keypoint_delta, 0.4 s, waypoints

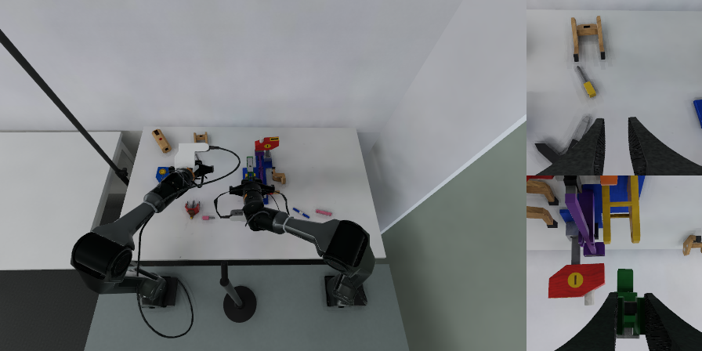R -31 815 451, -9 57 82, -100 -5 -7, 22. L -223 812 508, 4 70 72, 100 -5 0, 21. Camera 980, 1 87 50, 100 -1 0

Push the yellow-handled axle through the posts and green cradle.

R500500500478499498522501502 L508560590442536462457535433
